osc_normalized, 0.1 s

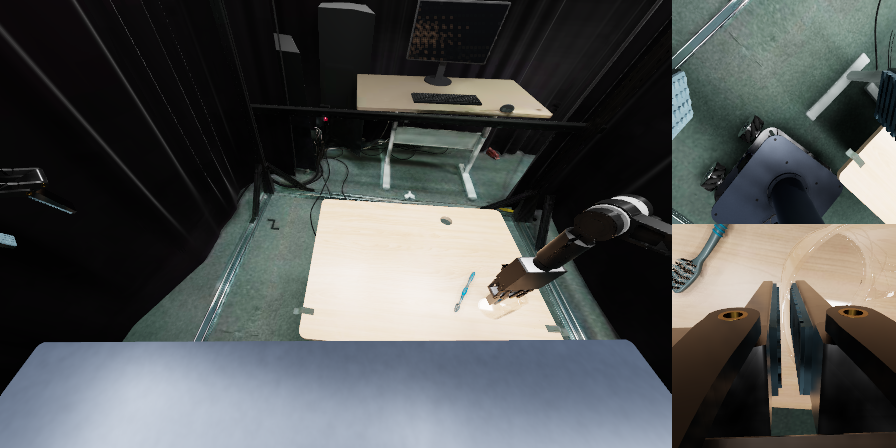R 364 -466 88, 0 0 -100, 3 -100 0, 5. L 355 492 447, 30 -1 -95, 62 -75 21, 84. Base. Camera 108 1 746, 64 0 -77, 0 -100 0

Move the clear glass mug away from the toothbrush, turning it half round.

[0.004, -0.003, 0.021, -0.003, -0.004, -0.001, 1.00, 0.000, 0.000, 0.000, 0.000, 0.000, 0.000, -1.00, 0.000, 0.000, 0.000]
